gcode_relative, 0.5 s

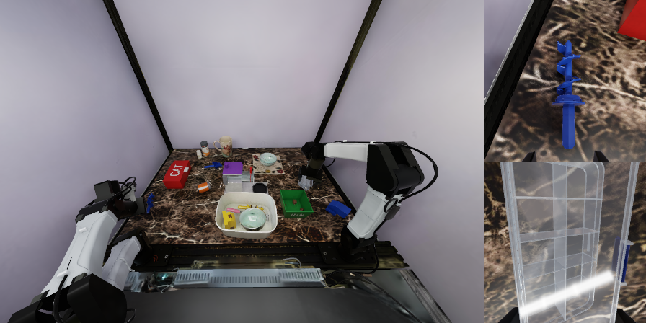R 332 -353 61, 11 -7 -99, -42 -91 2, 66. L 173 479 81, 55 20 -81, 33 -94 -1, 42. Camera -170 14 643, 76 -1 -65, -1 -100 0

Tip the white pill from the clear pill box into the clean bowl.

T1 G91 G1 X44.7 Y43.4 Z59.3 A10.0 B-4.5 C5.6 S60.9
T2 G91 G1 X0.0 Y0.0 Z0.0 A0.0 B0.0 C0.0 S41.6
